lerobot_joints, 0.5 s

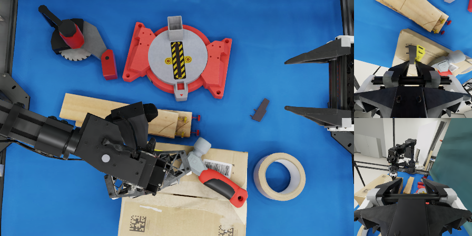R joints 0 -56 70 -1 -16 -2, -6 -185 297, 0 100 -3, 98 0 18, 67. L joints -19 18 -1 -2 71 -126, -149 53 130, 0 -1 -100, 32 -95 1, 17. Camera -178 7 784, 23 0 -97, 2 -100 1
{"right_j1.pos": -0.3, "right_j2.pos": -56.0, "right_j3.pos": 70.4, "right_j4.pos": -0.8, "right_j5.pos": -15.9, "right_j6.pos": -2.2, "right_grip.pos": 99, "left_j1.pos": -18.7, "left_j2.pos": 17.7, "left_j3.pos": -0.5, "left_j4.pos": -2.2, "left_j5.pos": 70.6, "left_j6.pos": -126.2, "left_grip.pos": 25}

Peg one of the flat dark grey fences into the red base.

{"right_j1.pos": -1.5, "right_j2.pos": -42.8, "right_j3.pos": 61.7, "right_j4.pos": -2.3, "right_j5.pos": -9.7, "right_j6.pos": -3.9, "right_grip.pos": 55, "left_j1.pos": -17.9, "left_j2.pos": 13.2, "left_j3.pos": 1.4, "left_j4.pos": -2.8, "left_j5.pos": 71.9, "left_j6.pos": -122.9, "left_grip.pos": 0}
